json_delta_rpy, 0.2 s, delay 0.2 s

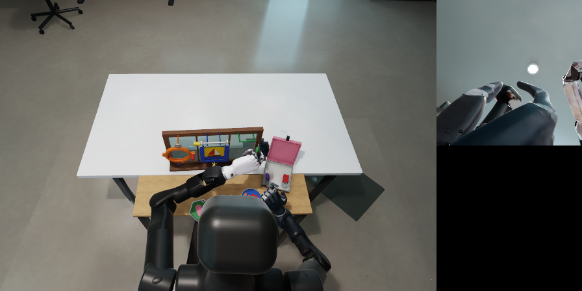R 371 -213 223, -12 -9 99, 73 67 15, 21, tips 1 92 167, 1 135 181, -12 97 120, -32 101 120, -51 103 118. L 505 -114 299, 93 -37 -6, -31 -85 42, 13, tips -13 113 154, -13 153 160, 5 116 106, 20 117 104, 41 119 104. Camera -81 41 1200, 56 1 -83, 3 -100 1

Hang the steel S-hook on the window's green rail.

{"right": {"grip": 0.30}, "left": {"position": {"x": 12.2, "y": 9.4, "z": 2.1}, "rotation": {"roll": 4.0, "pitch": -6.4, "yaw": 2.1}, "grip": 0.00}}
